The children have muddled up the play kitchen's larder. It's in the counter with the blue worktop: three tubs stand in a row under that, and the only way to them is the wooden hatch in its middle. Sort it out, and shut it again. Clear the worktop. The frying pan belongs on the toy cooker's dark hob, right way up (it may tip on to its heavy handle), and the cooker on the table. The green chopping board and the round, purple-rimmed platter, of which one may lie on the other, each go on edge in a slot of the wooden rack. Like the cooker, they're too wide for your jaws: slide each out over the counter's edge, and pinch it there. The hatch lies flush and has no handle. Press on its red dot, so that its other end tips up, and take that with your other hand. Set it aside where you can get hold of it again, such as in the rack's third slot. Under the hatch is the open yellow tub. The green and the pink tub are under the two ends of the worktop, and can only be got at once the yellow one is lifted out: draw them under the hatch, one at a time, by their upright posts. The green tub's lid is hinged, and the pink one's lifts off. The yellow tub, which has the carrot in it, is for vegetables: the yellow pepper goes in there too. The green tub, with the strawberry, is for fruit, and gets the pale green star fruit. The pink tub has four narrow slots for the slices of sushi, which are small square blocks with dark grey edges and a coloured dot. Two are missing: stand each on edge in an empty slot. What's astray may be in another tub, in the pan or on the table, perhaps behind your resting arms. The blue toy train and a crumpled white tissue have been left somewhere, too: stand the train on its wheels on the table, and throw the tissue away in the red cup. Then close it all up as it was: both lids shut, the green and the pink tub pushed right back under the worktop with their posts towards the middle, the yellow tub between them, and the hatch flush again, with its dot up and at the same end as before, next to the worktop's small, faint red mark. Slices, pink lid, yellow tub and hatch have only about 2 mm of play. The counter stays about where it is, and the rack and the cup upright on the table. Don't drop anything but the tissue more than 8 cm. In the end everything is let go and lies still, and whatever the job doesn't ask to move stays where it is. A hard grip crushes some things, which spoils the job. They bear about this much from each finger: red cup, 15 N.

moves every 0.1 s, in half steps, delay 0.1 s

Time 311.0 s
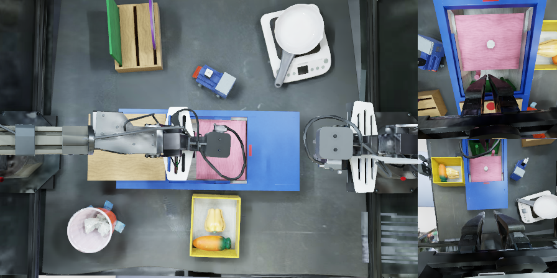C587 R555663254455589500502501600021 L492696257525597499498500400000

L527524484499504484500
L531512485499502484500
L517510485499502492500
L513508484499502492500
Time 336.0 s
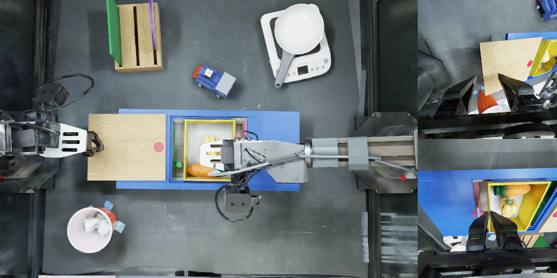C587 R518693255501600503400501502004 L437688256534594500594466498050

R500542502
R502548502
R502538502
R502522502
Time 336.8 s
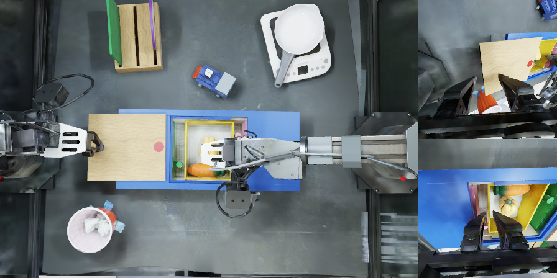C587 R517700255499600501400499502016 L437688256534594500594466498050

R504508501
R504508503
R504472501
R502434502
R502406502500506502500
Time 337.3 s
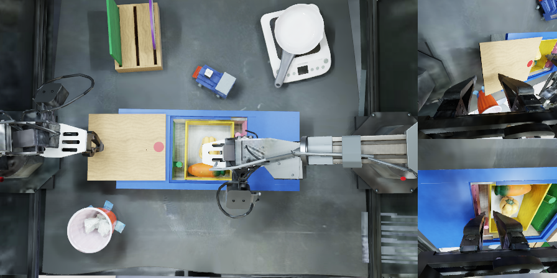C587 R518698255500600501400500502016 L437688256534594500594466498050

R500398502499512506500
R504412503498538512500
R507428505497562520500
R511438504494572523500
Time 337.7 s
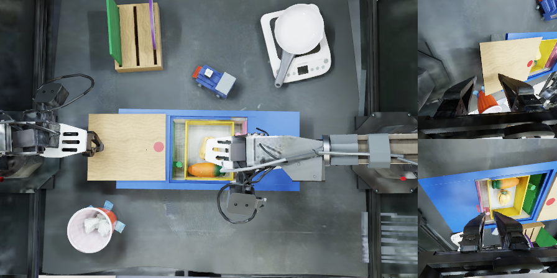C587 R520683254496600501401496516016 L437688256534594500594466498050

R517446505492574523500
R521452506488574522500
R523456506486574522500
R524458504484574522500
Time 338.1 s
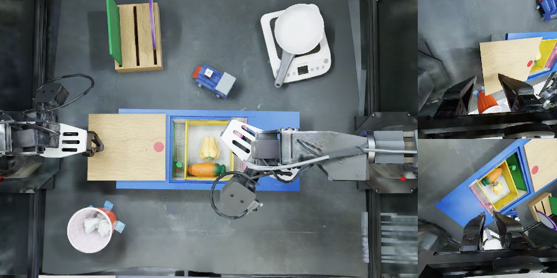C587 R523673254482598500421486559016 L437688256534594500594466498050

R524460502482574521500
R524462502480572523500
R524462504478572523500
R522468504474572522500
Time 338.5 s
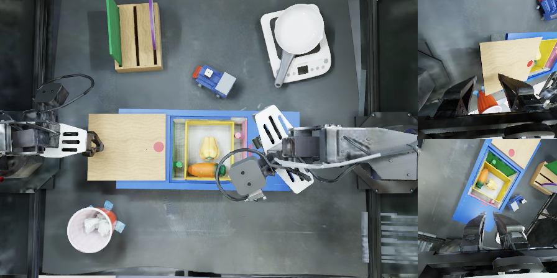C587 R528664254468595500458486590016 L437688256534594500594466498050

R520476501472570522500
R516500503479552517500
R511522504484536511500
R505526505491518505500
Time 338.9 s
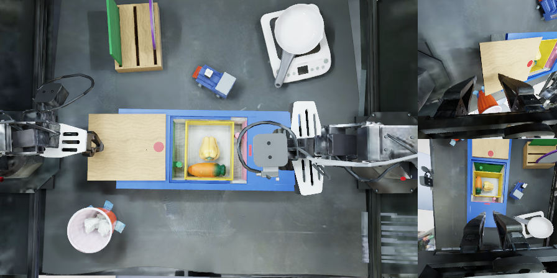C587 R532660253456590500495498600016 L437688256534594500594466498050

R499516506498510502500
R495512505
R495510503
R495510503
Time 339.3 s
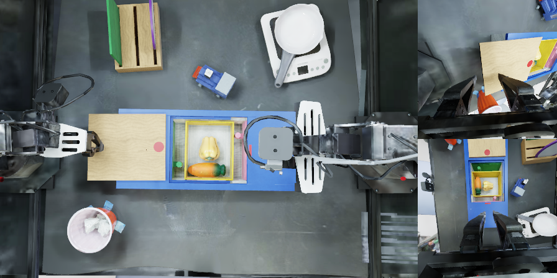C587 R533662253454589500501501600016 L437688256534594500594466498050

R494510501
R494508501
R494508501
R493506503
R494508501
R494508501
R494510501
R493508503
R494508501
R493508503
R494508501
R494508501
R493508503
R494508501
R494506501
R493508503
R494506501
R494508501
R496508501
R493506503
R494508501 L514500498
R494510501 L527506497500498502500
R493508503 L541506497500498502505
R494508501 L547502496499500504505
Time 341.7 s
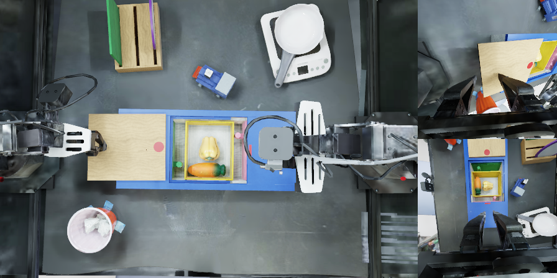C587 R533662254454589500501501600016 L439689256532595500595468500051

R494508501 L549502496501502504508
R494508501 L549500496501502506506
R494508501 L541496495501502506500
R494508501 L533494496501502506500
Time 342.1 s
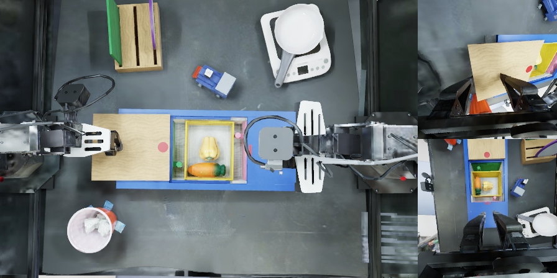C587 R533662254454589500501501600016 L446691256528596500596472501059

R496508501 L525494494501504508500
R494508501 L523496496500502510500
R494508501 L519496495500502512500
R495510503 L515494495500502514500
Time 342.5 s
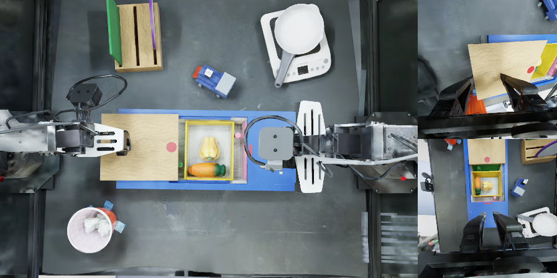C587 R533662254454589500501501600016 L450690256522597500597478500060

R494506501 L511498496500502514500
R493508503 L509500495501502516500
R494506501 L507500495501502518500
R493508503 L505500495501502518500
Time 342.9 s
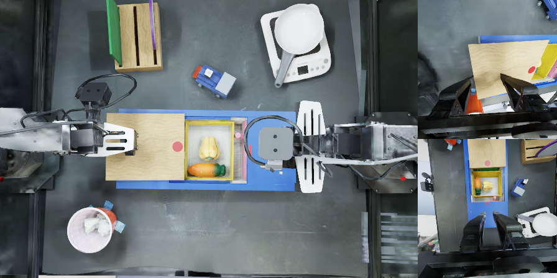C587 R533662254454589500501501600016 L453689256516599500599484500060

R494508501 L513500494500504514500
R495508503 L522502492500504510500
R494508501 L528502491501504508500
R494508501 L530504491499504506500
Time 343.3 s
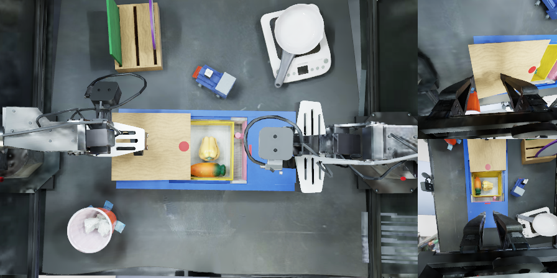C587 R533662254454589500501501600016 L457687256511599500599489500060

R493508503 L532502489499506504500
R494510501 L532502489
R494508501 L532500489
R493508503 L528498489
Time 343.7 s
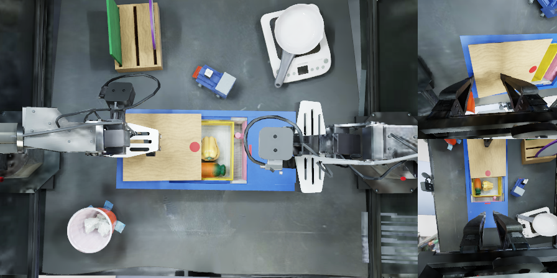C587 R533662254454589500501501600016 L463688256509600500600491499060

R493508503 L522498490
R493506503 L514496490
R494508501 L514496490
R496508501 L514496490
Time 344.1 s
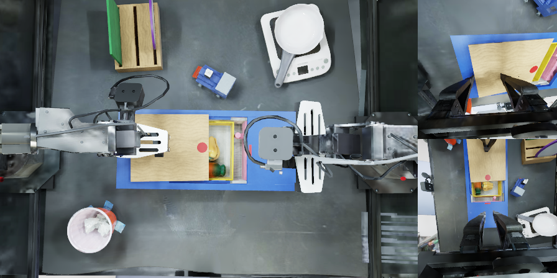C587 R533662254454589500501501600016 L467688256508600500600492499060

R496508499 L516494491500504500500
R494508501 L516494491
R494508501 L514494490
R494508501 L510494490
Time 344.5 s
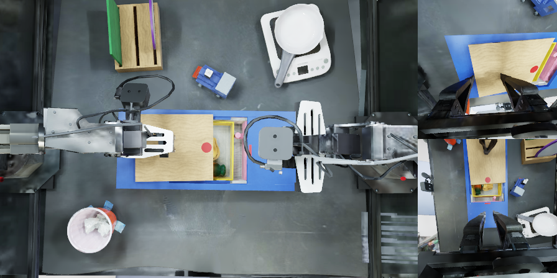C587 R533662254454589500501501600016 L469688256508600500600492499060

R496506501 L504496489
R494508501 L502496490
R496508499 L502496490
R496508499 L500500500500500500500
R494506501 L500500500
R496508501
R496506499
R496508501
R496506501
R496506501
R496508501
R496508499
R496506499
R496508499
R496508501
R496506499
R496508499
R496506499
R496508501
R496508501
R496506501
R496508499
R496508501
R496506501
R496508499
R496506501
R496508499
R496508501
R496506501
R496508499
R494508501
R496508499
R496506499
R496508501 L498502498500502498500
R496506501 L498502498499500496500
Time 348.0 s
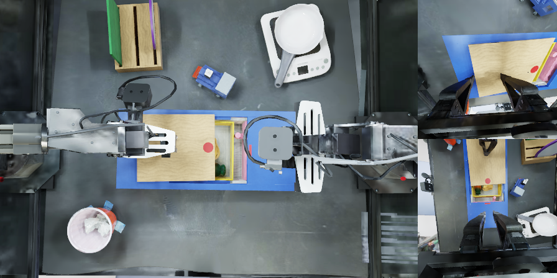C587 R532662254454589500502501600016 L470688256508600500600492499060

R496508499 L496502497
R494508501 L492502499501500496500
R496508501 L492502499501500496500
R496506501 L492502499
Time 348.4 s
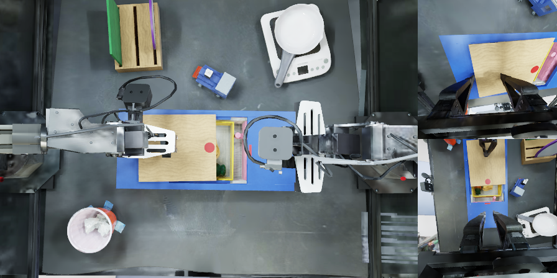C587 R532662254454589500502501600016 L470689256510599500599490499060

R496508499 L492498499
R496506501 L492498499
R496508499 L492498499
R496506501 L492498497
R496506499 L494498499
R496506499 L500500500
R496506501 L500500500
R496508501
R496508499
R496506501
R496506501
R496506499
R496506501
R496508501
R496508501
R496506501
R496506501
R496506501
R496508499
R496508501
R496506501
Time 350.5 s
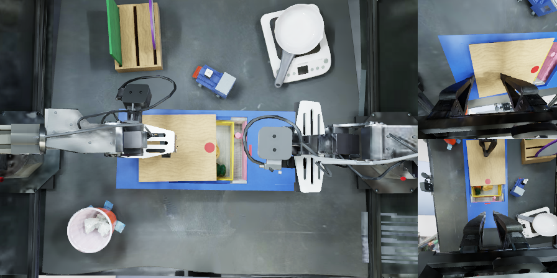C587 R532662254454589500502501600016 L470689256511599500599489499060

R496504499
R496504499
R496504499
R496504501
R496504499
R496504499
R496504501
R496504499
R496504501
R498504500
R496502499
R496504499
R496502501
R496504499 L501500496
R496502499 L505498495500504500500
R496504501 L507496493500506500500
R498504500 L508496491500508500500
R498504500 L508494489500508500500
R498502502 L510494490500508500500
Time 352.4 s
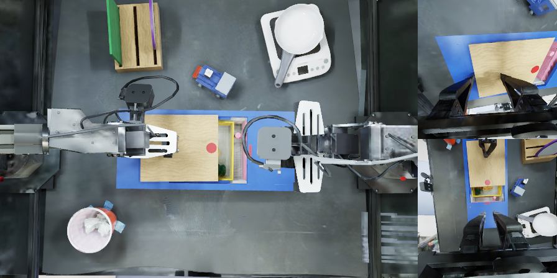C587 R532662254455589500502501600016 L472689256511599500599489497060

R496504501 L512494490500508500500
R496504499 L516494489
R496504499 L512492488
R496504499 L512492488500504502500
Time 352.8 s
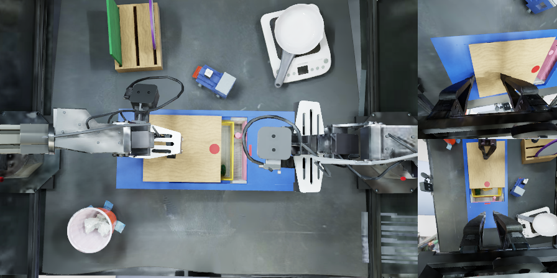C587 R532662254455589500502501600016 L473689255510599499599490495060

R496504499 L518490489
R496504501 L516488489
R496504501 L510488490
R496504501 L508488489
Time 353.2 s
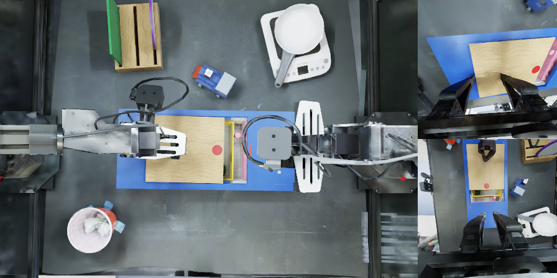C587 R532662254455589500502501600016 L475689255508600499600492495060

R496504499 L506488491
R496504499 L506488491
R498502502 L500500500500500500500
R496504499 L500500500
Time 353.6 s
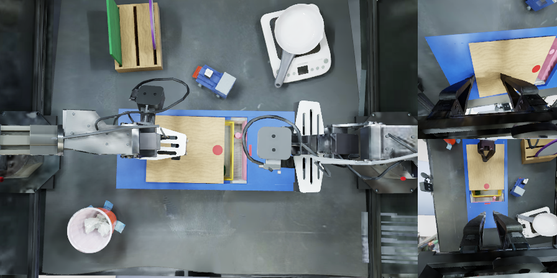C587 R532662254455589500502501600016 L475689255508600499600492494060

R496504499
R496502501
R498504500
R496504501
R496502499
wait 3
L506498499
L515498496
L519498495
L521498496
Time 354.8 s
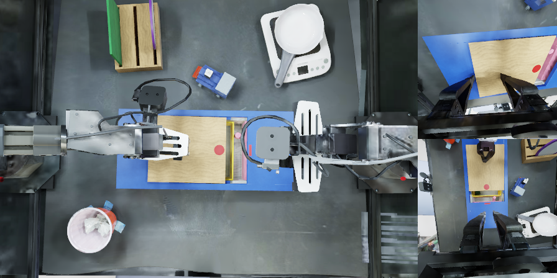C587 R532663254455589500502501600016 L476689255508600499600492495060

L523494494
L527492497
L527492495
L527490495500498500500
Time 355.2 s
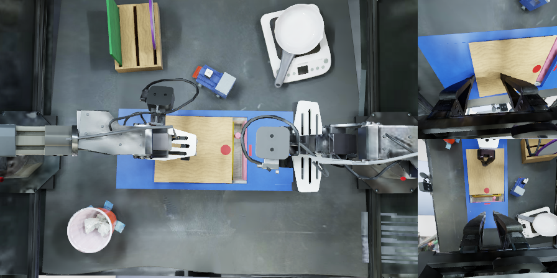C587 R532663254455589500502501600016 L480689255507600499600493495060

L527490495
L529492495
L519496497
L519498497
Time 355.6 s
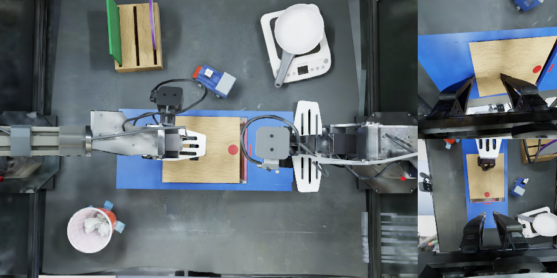C587 R532663254455589500502501600016 L484690254506600499600494496060

L519500495
L519500495
L519496493
L517498495
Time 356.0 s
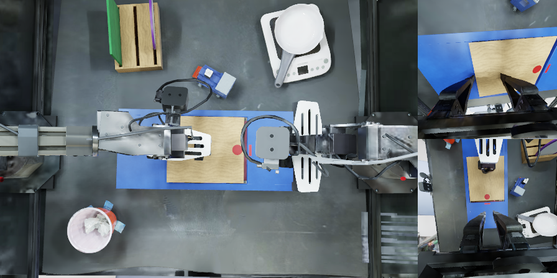C587 R532663254455589500502501600016 L487690254506600499600494496060

L517496495
L517494497
L513494496
L507494495
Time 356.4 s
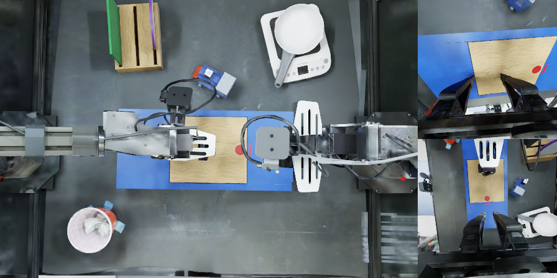C587 R532663254455589500502501600016 L489690254506600499600494496060

L505494495
L505492495
L505492495
L505492495
L500500500500500500500
L500500500
hold
L500496500
L500494500
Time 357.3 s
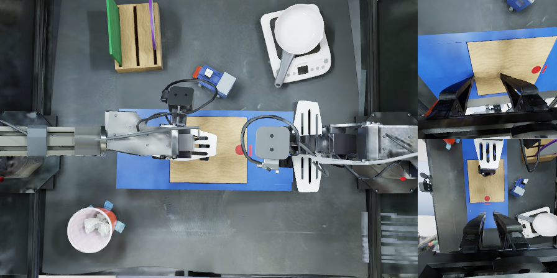C587 R532663254455589500502501600016 L489690254505600499600495496060

L500494498
L502494500
L502494500
L500494500
L500494498
L500494500
L500494500
L500494500
L500494500
L500494500
L500494500
L500496500
L500494500
L500494500
L500494500
L502494500
L500494498
L500496500
L502494500
L500494500
L500496500
L500496500
L500494500
L500494500
L500494498
L500494500
R524496500500500500515 L498466500
R547494500500500500515 L494436501
R565494499500500498523 L484414501
R571498498498500498516 L473406501
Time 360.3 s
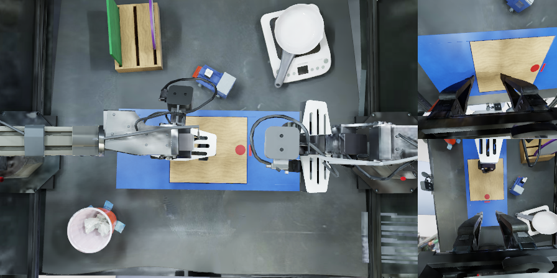C587 R536661254454589500502501600034 L488685254504600499600496496060

R551504501499500496508 L480432501
R545504500499500496515 L470442499
R544506502501500496515 L462446499
R546506502501500496508 L455446500
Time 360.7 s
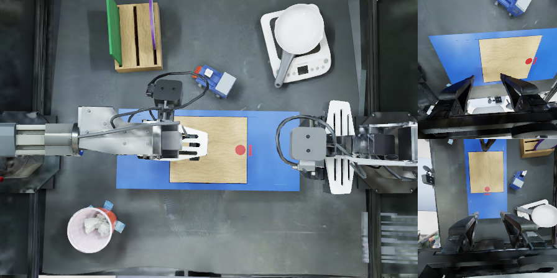C587 R544659253454589500502501600055 L484675254505600499600495496060

R532508502 L465468502
R520512503 L469476501
R510514502 L469478501
R508514503 L470476499
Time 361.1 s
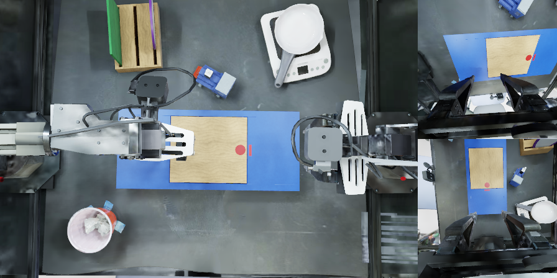C587 R548659253453588500501501600059 L478669254506600499600494496060

R508514503 L474480500
R506514503 L478484500
R506514503 L480486501
R506514503 L480488501
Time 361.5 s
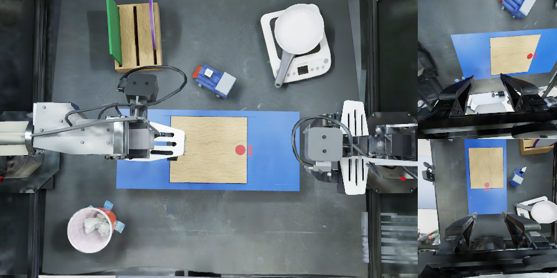C587 R549659253453588500501501600059 L475665254506600499600494496060

R506514503 L480488501
R506512503 L482488501
R506508503 L486494502
R504508503 L490498500
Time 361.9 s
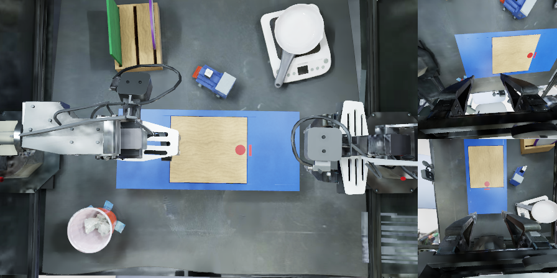C587 R549660253454589500501501600059 L473663254506600499600494496060

R502506502 L492500501
R502506502 L492500501
R502504502 L494500501
R502504502 L493500503
R502504502 L494502501
R502504502 L494500501
L492502501
R502504502 L492500501
R502506500 L494500501
R502504500 L494500501
L494500501
L494500501
L494500501
R502504500 L494500501
L494500501
L494500501
L494500501
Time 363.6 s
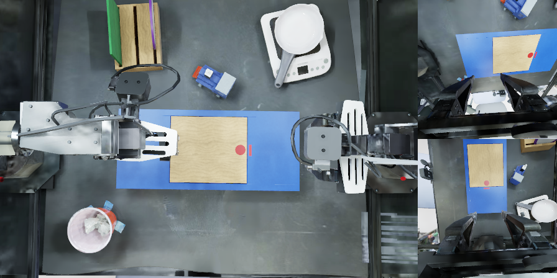C587 R549660254455589500502500600059 L472663254506600499600494496060

L494500499
L494500499
L494500501
L494500501
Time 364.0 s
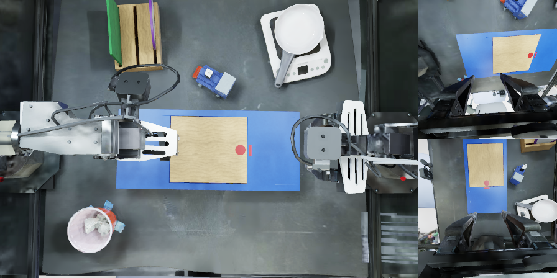C587 R550660254455589500502501600059 L472663254506600499600494496060

L494500501
L494502501
L494500501
L494500501
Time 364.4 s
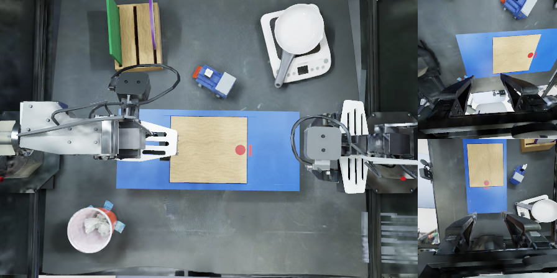C587 R550660254455589500502501600059 L472663254506600499600494496060

L494500501
L494500501
L494500501
L494500501
